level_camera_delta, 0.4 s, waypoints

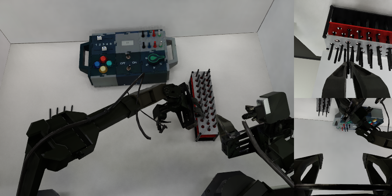R 188 545 218, -30 57 77, -95 -6 -32, 71. L 164 788 322, 68 74 -3, -9 13 99, 3. Camera 931, -2 90 43, 100 2 0

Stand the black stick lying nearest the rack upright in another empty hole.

R500499500500500500500 L499514499500499500497
